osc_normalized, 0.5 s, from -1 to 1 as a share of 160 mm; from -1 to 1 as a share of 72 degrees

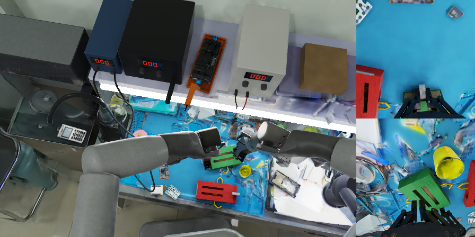R 396 -185 116, 10 24 -97, -92 40 0, 5. L 381 -77 73, -1 -5 -100, 99 12 -2, 10. Camera 127 42 1163, 37 -3 -93, -8 -100 0

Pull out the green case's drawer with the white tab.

[-0.002, 0.000, -0.156, 0.000, 0.000, 0.000, 0.86, 0.003, 0.001, 0.000, 0.002, -0.001, -0.002, 1.00]
